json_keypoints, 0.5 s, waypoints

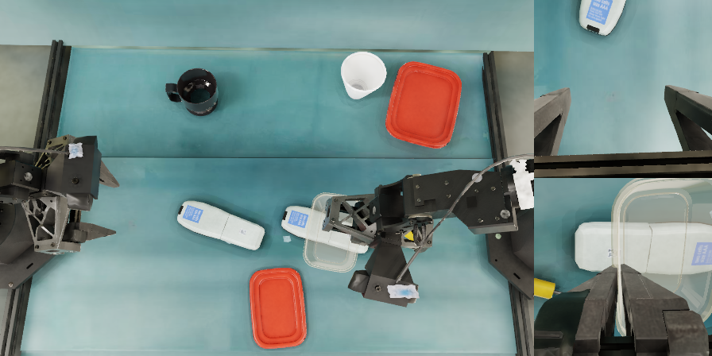R -10 -135 83, -4 15 -99, 18 97 14, 1. L 10 240 157, 2 -46 -89, -100 -4 0, 66. Camera -144 7 835, 29 1 -96, 2 -100 0
{"right": {"points": [-5.3, -153.7, 201.8, -12.1, -145.4, 81.8, -8.4, -124.9, 84.8]}, "left": {"points": [8.0, 296.1, 263.0, -33.2, 238.6, 156.9, 52.9, 242.3, 156.5]}}

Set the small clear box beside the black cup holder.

{"right": {"points": [172.7, -53.5, 194.5, 170.6, -40.7, 74.7, 180.4, -23.6, 78.1]}, "left": {"points": [8.1, 296.2, 263.2, -33.3, 238.8, 157.1, 53.1, 242.4, 156.6]}}
